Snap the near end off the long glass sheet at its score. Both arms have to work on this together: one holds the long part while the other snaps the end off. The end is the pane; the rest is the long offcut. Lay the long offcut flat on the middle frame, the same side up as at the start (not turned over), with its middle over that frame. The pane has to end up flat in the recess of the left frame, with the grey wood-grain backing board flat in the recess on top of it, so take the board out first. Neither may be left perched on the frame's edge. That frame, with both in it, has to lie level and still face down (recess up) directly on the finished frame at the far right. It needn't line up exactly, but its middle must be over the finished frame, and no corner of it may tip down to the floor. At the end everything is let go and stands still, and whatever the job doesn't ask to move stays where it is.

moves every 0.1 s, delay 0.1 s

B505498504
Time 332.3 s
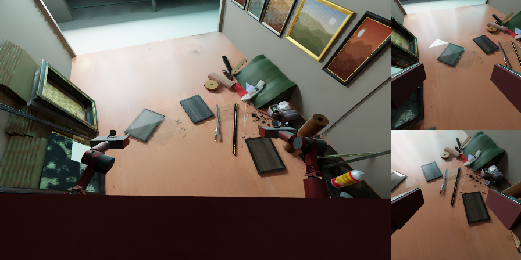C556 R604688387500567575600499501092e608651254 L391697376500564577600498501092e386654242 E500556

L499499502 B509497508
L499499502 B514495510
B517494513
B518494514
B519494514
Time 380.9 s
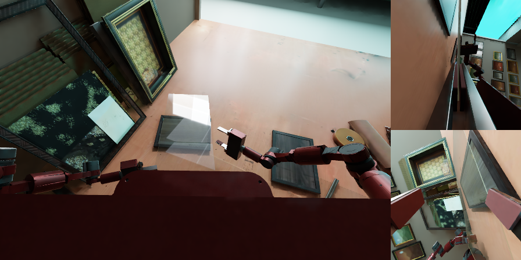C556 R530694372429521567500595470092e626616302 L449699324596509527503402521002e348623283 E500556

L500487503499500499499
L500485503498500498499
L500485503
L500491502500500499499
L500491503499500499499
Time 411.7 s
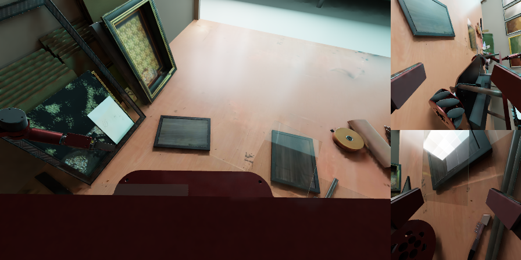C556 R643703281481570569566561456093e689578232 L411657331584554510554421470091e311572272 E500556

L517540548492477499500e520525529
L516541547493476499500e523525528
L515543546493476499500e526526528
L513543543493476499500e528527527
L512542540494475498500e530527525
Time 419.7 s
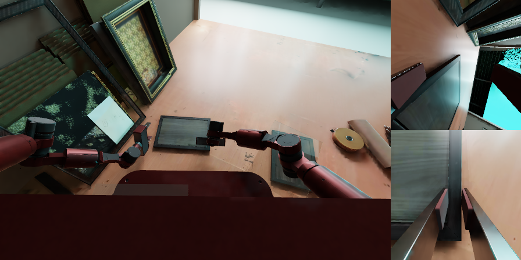C556 R521722377503586550600500494019e573612308 L428708390514541590505409540092e371616305 E500556

R500499500500500500482
R500494500497500501490
R500488501495500501490
R501490502496500500490
R500490502495500500490
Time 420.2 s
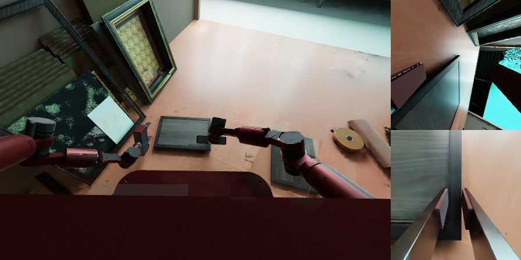C556 R522720377503589546600500495019e575611310 L428708390514541590505409540092e371616305 E500556

R500487502493500501490e503498502
R500486503493501501490e503498501
R500487503493501501490
R500487503492501500490
R500487504492501500490
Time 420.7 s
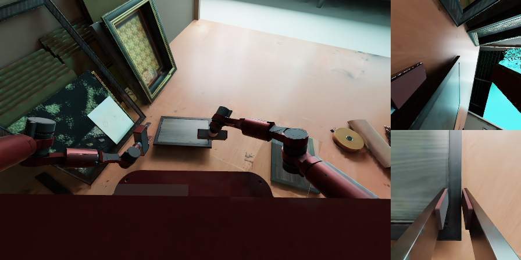C556 R523714378502594534600499495019e576609311 L428708390514541590505409540092e371616305 E500556

R499487504493501501490
R499486504493501501490
R499490503495500501490
R499496502
hold
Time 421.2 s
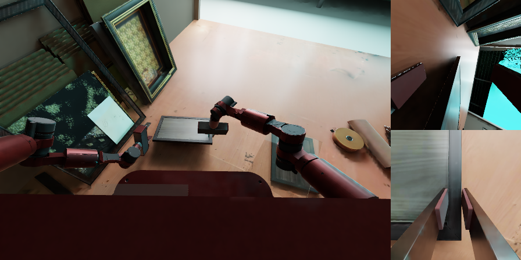C556 R523708379502597522600499494019e572605312 L428708390514541590505409540092e371616306 E500556

hold
hold
L506499500
L512500499
L514500499
L515500499
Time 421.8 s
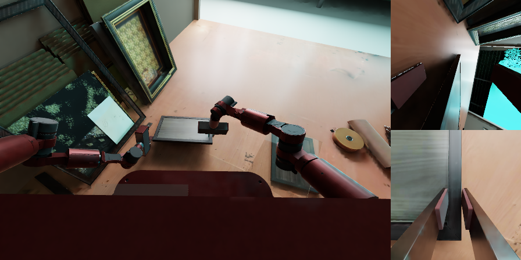C556 R523708380502597522600499494019e572605312 L431708389514541590505409540092e373616306 E500556

L515500498
L514500498
L508500499
L508500500
L512500499
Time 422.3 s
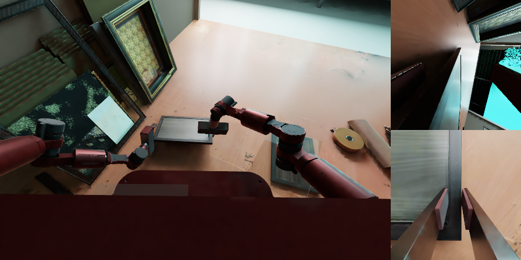C556 R523708380502597522600499494019e572605312 L437709389514541590505409540092e378618306 E500556

L515500498
L514500498
Re497504497 L514500499
Re497504496 L514500499
L508500499
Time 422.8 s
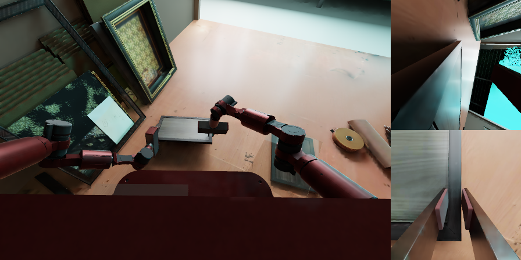C556 R523707380502597522600500494019e572606312 L444709388514541590505409540092e383619306 E500556

L508500500
L512499500
L514499500
L514499500
L515499500
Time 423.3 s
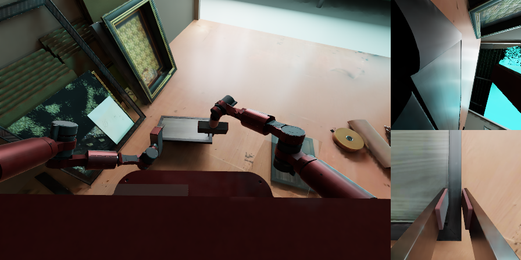C556 R523707380501597522600500494019e571606312 L450709388514541590505409540092e388620306 E500556

L514500500
L513499501
L513498502
L513498502500500501500
L512498502
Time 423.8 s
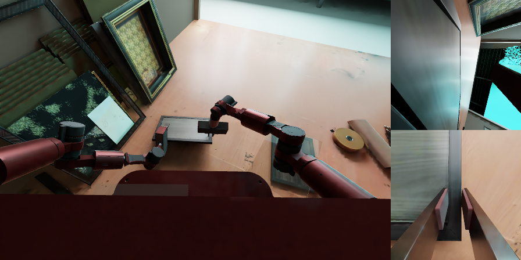C556 R523707380501597522600500494019e571606312 L457708389514541590506409540092e394621306 E500556

L511498502
L510498502
L509499501
R500499500500500500524 L505499500
R500499500500500500525e497503497
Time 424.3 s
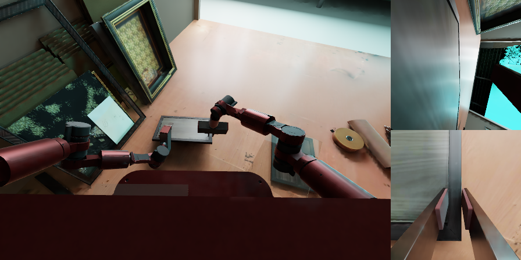C556 R523707380501597522600500494026e571606312 L462707389513541590506409540092e398621306 E500556

R500500500500500500511e497503497
hold
hold
hold
R500496499500501500508
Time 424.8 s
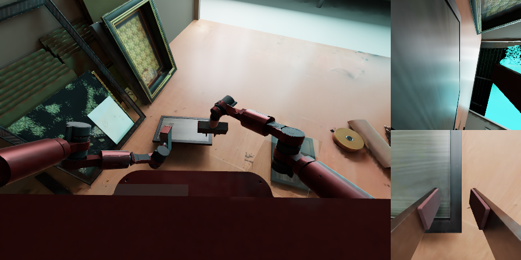C556 R522707380501597522600500494043e571607311 L463708389513541590506409541092e399621306 E500556

R500493499500500500508
R500493499
R501494499
R501495499
R500495500
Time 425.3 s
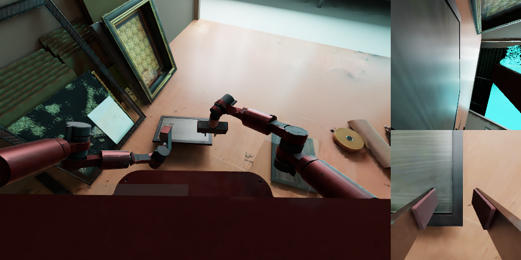C556 R522705379501597522600500494050e574606312 L463708389513541590506409541092e399621306 E500556

R500495500
R500496500
R501496500
R500496500
R500497500e499504497
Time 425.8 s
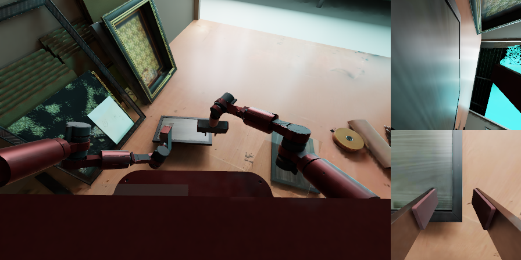C556 R522703378501598522600500494050e576606313 L463708389513541590506409541092e399621306 E500556

R500497500e500505497
R500497499
R500496499
R500497500
R501497500
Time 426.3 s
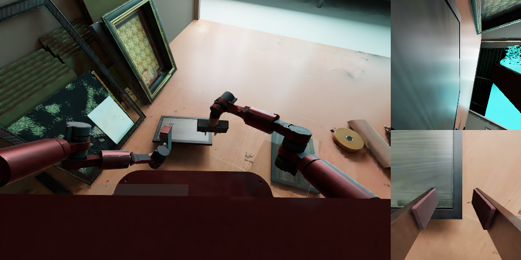C556 R521701378501597522600500494050e576607313 L463708389513541590506409541092e399621306 E500556

R500496500
R500496500
R500497500
hold
Re498504497
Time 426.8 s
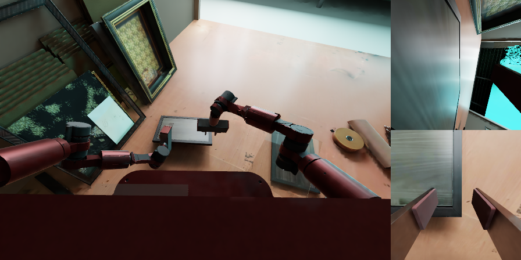C556 R521700378501598522600500494050e577606313 L463708389513541590506409541092e399621306 E500556

Re497504497
hold
hold
R500500500e499501499
R499501498499501502500e501501499
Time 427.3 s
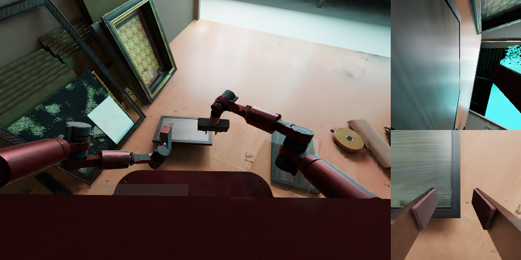C556 R522699379501597523600500494050e578607313 L463708389513541590506409541092e399621306 E500556

R496501496497502504500e504501500
R493502493496501506500e506501501
R492502492496502508500e511501501
R493502491495503510500e514501501
R491501490494503511500e515502501
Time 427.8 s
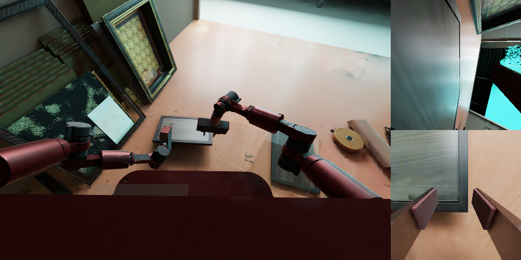C556 R518700375491598516599511491050e581607313 L463708389513541590506409541092e399621306 E500556

R490498491493504512500e515501501
R489496491493506513500e518501501
R489494492493507514500e521502500
R490491493493507516500e522502500
R491488495493508516500e524502499
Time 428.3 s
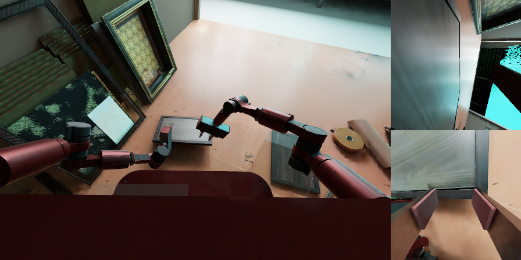C556 R511698370467594506592534478050e591608314 L463708389513541590506409541092e399621306 E500556

R493486499493510516500e522501499
R494484502493511516500e523500499
R497482505493511516500e523500498
R500480509493512516500e523500497
R504480512493514515500e523500497
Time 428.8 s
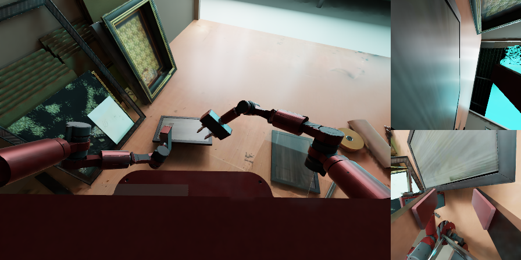C556 R507689370439580503571556456050e604609313 L463708389513541590506409541092e399621306 E500556

R507480514493514514500e523500496
R510481517493514513500e522499496
R513482519494515512500e522499496
R516484520494515511500e522499495
R519486520494514511500e520499495
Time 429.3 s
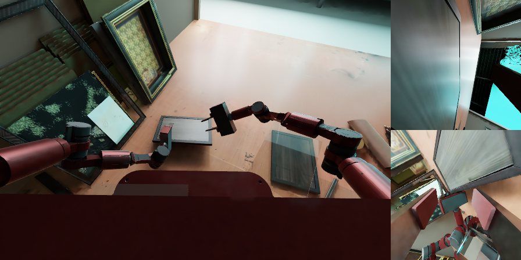C556 R512679379423562514539563433050e616608311 L463708389513541590506409541092e399621306 E500556

R521487520494514510500e519499495
R521490519494513508500e517498495
R520492517496512506500e515498496
R520494515496511506500e514499495
R518495513496509505500e511499496
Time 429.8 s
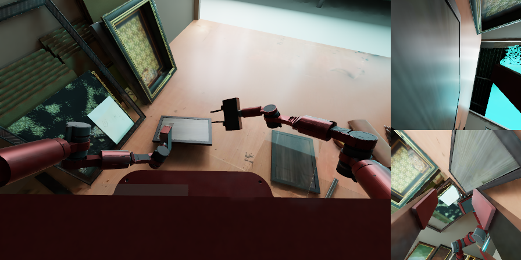C556 R521673388419552526513560421051e625607308 L463708389513541590506409541092e399621306 E500556

R514496510497507503500e508499497
R510497507498505502500e505499498
R506498504e503500499
R502499502e500500499
hold
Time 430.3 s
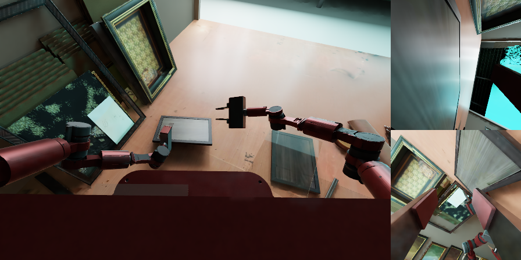C556 R528672392420549533500556417051e629607307 L463708389513541590506409541092e399621306 E500556

hold
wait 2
L500494502502499499500
L500488503503499499500
L500486503503500500500
L499486504503500500500
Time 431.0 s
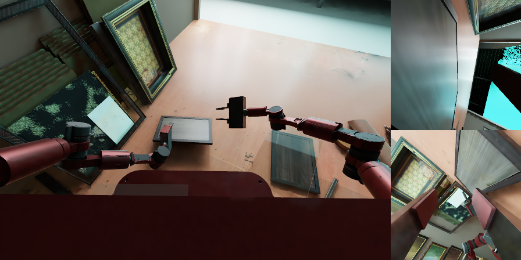C556 R528672393420549533500556417051e629607307 L463705389513539591504408538092e398621306 E500556

L500491503
L500491503502500499500
L499488505503500499500
L499487505
L499486505502500500500
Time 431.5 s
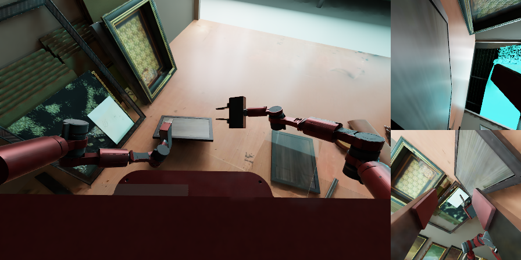C556 R528672393420549533500556417051e629607307 L463700391513535593503406535092e397620307 E500556

L499486505503500500500
L499488504
L500488505503500500500
L500487507504500499500
L500487506503500499500
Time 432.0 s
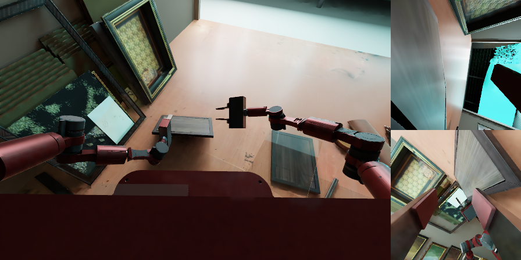C556 R528672393420549533500556417051e629607307 L463692394514530594503405530092e395617309 E500556

L500487506503500500500
L500487506503500500500
L500489505503500500500
L500489506503499499500
L501488507503500499500
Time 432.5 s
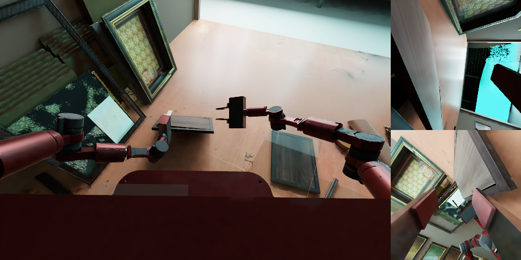C556 R528672393420549533500556417051e629607307 L463686397514524596502403524092e395616310 E500556

L500488507504500500500
L500487508504500500500
L501488507504500500500
L500488507504500499500
L500488507505500499500
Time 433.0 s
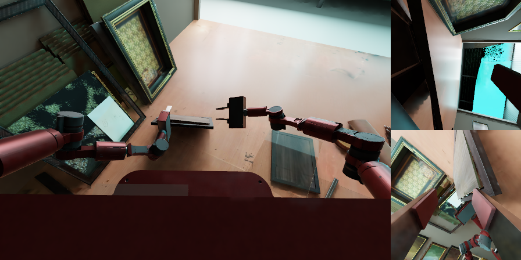C556 R528672393420549533500556417051e629607307 L463680401514517598501402517092e395615311 E500556

L500488508505500499500
L501491506504500500500
L501496502
hold
hold
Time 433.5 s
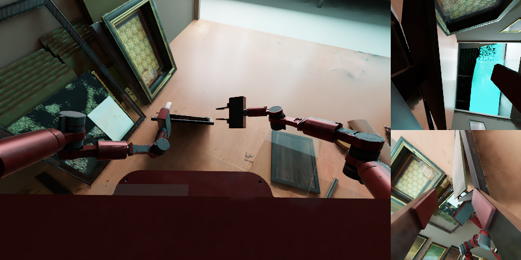C556 R528672393420549533500556417051e628607307 L463675404513511599501401511092e397615311 E500556

hold
R495502500502501501500 L500497498506500499500
R489505501503502502500 L500494495512500498500
R489505501502502501500 L500496494511501499500
R490505502502502501500 L501499497505501500500
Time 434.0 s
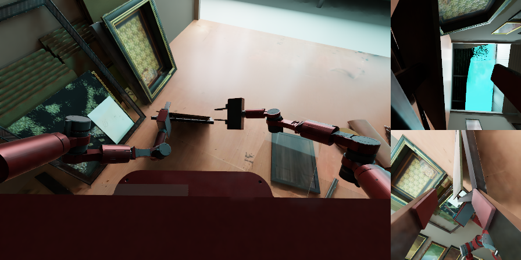C556 R525674393419547536498559419051e627610305 L462673403513499599498400500092e400618309 E500556

R489506503
R487507502501501501500
R489505503502502500500
R490505503
R491504503
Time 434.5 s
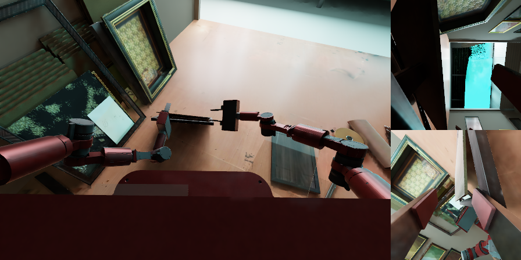C556 R520677395420545540496561421051e621615304 L463674403514497599499400497092e401619307 E500556

R491504503
R492504503
R492503503
R493503503
R494503502
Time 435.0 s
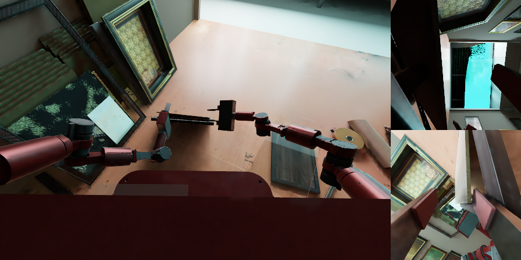C556 R516679397421546540495561421051e615616305 L463674403514497599499400497092e401619307 E500556

R495502501
R496502502
R496502502501500501500e492505497
R496501501e493505497
R496501500
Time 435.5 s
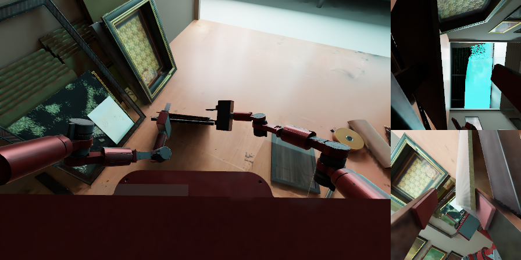C556 R514680398420545541494562422051e611618305 L463674403514497599499400497092e401619307 E500556

R498501499500501500472
R500502498500501500472
R500502498500500501493
R500501498
R500501497501501500500
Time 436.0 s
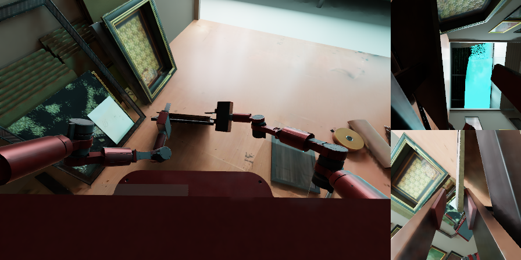C556 R513681397420544541494562422025e610619304 L463674403514497599499400497092e401619307 E500556

R500502498
hold
R500501499500501500487
R500501498500500501487
R500501498
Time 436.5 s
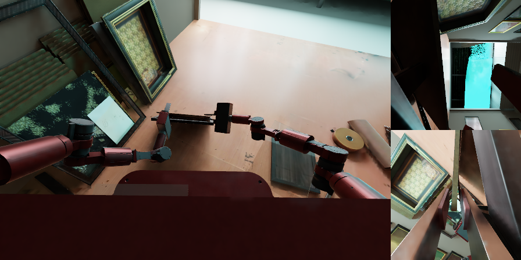C556 R512682396420543542492563422015e610621303 L463674403514497599499400497092e401619307 E500556

R500501498500500500487
R500501498500500500488
R500501498
hold
hold
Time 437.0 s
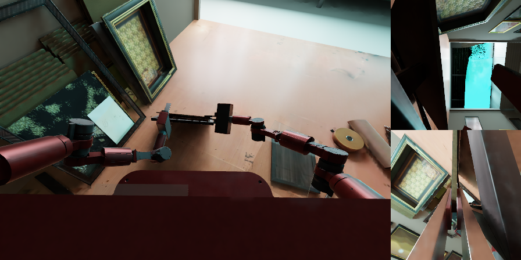C556 R513682396420543543491562422005e610621302 L463674403514497599499400497092e401619308 E500556

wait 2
R500498503498500499497 L500506498493500501500
R501495506495500499497 L500512497486500502500
R501495506496501500497 L501508499489500500500
R501496505497501500497 L498507497496499500500
R501496505496500501497 L499509493
R501496505497500501497 L500511491499500500500
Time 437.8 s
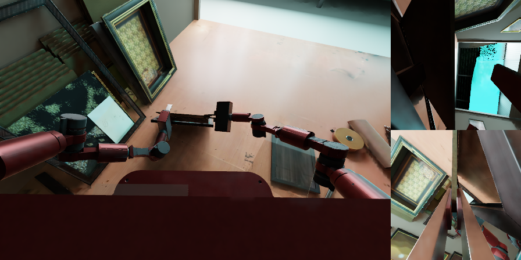C556 R512681396420546540493558419005e610618305 L464677402514511598500401511092e397616310 E500556

R500496504497500500497 L500511491498501500500
R500498503 L500506494
R500498503498500500497 L500506495499502500500
R500498502 L501510494498504500500
R500498502498501501497 L502511493498504501500
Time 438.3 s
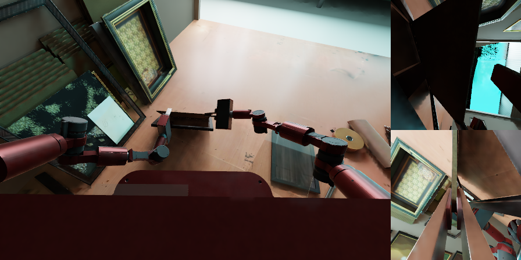C556 R513680398420547537493554416005e608615308 L463682398516513598500401513092e396618308 E500556

R500498502 L502511492499504501500
R501498503498501500497 L501511493498505500500
R501499502 L501511494497504500500
R500499502498500500496 L501512494497503501500
L501513495497503501500
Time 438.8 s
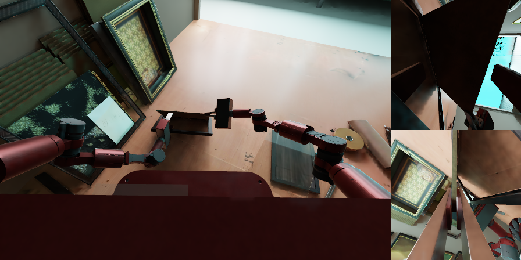C556 R512680398420548536493551414005e607614308 L464688394523517596502401517092e393619307 E500556

L501513495497503501500
L502512494497503501500
L501511495497503500500
L501511496497503500500
R501500500 L501512496497503501500
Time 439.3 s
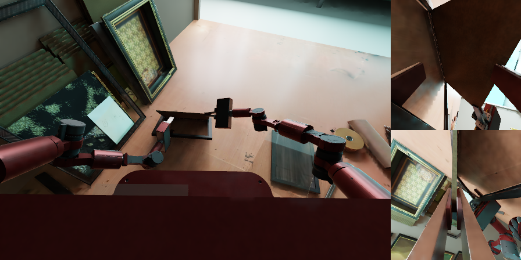C556 R512680399420549535493550414005e607614309 L465695391528523593505403522092e392620307 E500556

R501501500 L501513496497502502500
R500500499 L501513496497502502500
R500500499 L502513496497503501500
R500501499 L501509497498502500500
R499501498 L502509498498501501500
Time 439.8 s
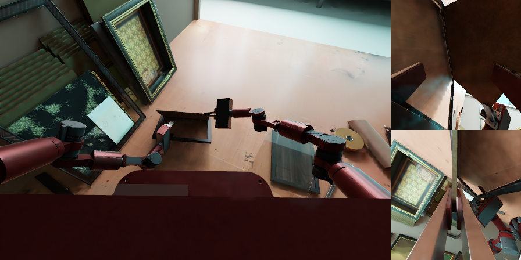C556 R512680399420549535493550414005e607614309 L465702389532529590508404527092e392620306 E500556

R500501498 L503511498497501501500
R500502498e499506495 L504512497496501501500
R500502498e500506495 L504513497496501501500
R500502497501500500497 L504513497497501501500
R500501498 L502508497
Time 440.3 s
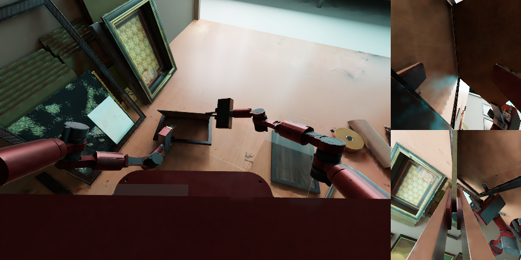C556 R513681399421549536492551414005e607615308 L466709388533534588511406532092e394621306 E500556

L501508496495500502500
L500512496492500503500
L500510497494500502500
L496506496490497499500
L493504494485495496500
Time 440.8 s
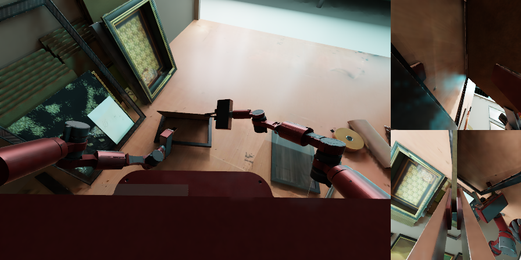C556 R513681398421549536492551414005e607616307 L467714385533543584515410541092e395621306 E500556

L493502497487495496500
L494501498491495497500
L495501497492496497500
L495501497492496497500
L493502494490495496500
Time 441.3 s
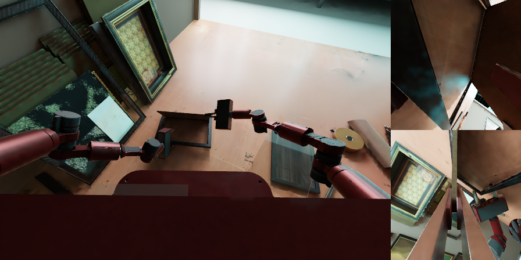C556 R513682398421549536492551414005e607616307 L464716383529560575505421561091e391614311 E500556

L491503491489493495500
L492501493491494496500
L494500491496498499500
L494500489499499500500
L494500489
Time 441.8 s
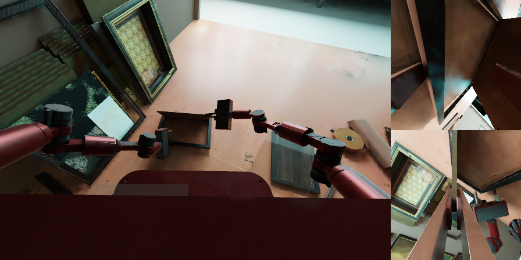C556 R513682398421549536492551414005e607616307 L461716378527568568495431572091e387610314 E500556

L495497489
L495495489499501501500
L496495489
R500497500 L498492494500501501500
R500495499 L500489497501502502500
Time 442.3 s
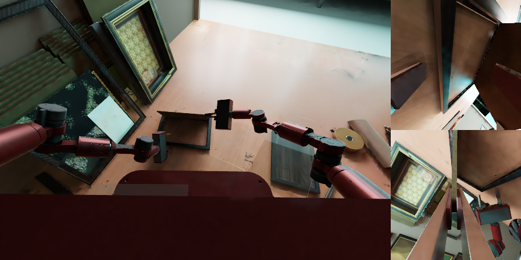C556 R513682398421549536492551414005e607616307 L459715372527569567496431573091e382609314 E500556

R500495499 L500488498501502503500
R500495499 L500490497501502502500
R500496499 L500491498501502501500
R500496500 L500492499500502502500
R500496500 L500492499
